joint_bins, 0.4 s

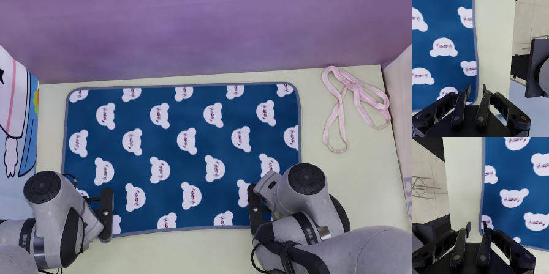R joints 33 -1 -8 -164 10 154 -73, 273 -164 56, -18 1 -98, 98 -2 -18, 37. L joints -12 -3 16 -167 5 154 90, 290 326 57, -18 0 -98, -98 2 18, 38. Camera 201 30 1223, 26 -2 -96, -6 -100 0

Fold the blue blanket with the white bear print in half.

129 153 132 134 147 146 114 108 126 156 124 129 107 154 142 108
